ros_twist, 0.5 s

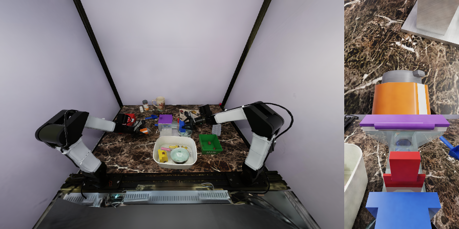R 322 -73 117, 3 92 -39, 100 -3 1, 42. L 324 239 41, 35 -68 -64, -92 -38 -10, 48. Camera -170 14 643, 76 -1 -65, -1 -100 0

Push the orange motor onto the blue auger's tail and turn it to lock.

right_twist: {linear: {x: 0.000, y: 0.000, z: 0.000}, angular: {x: 0.00, y: 0.00, z: 0.00}}
right_gripper: {position: 0.031}
left_twist: {linear: {x: 0.010, y: -0.004, z: 0.067}, angular: {x: 0.11, y: -0.58, z: -0.33}}
left_gripper: {position: 0.037}
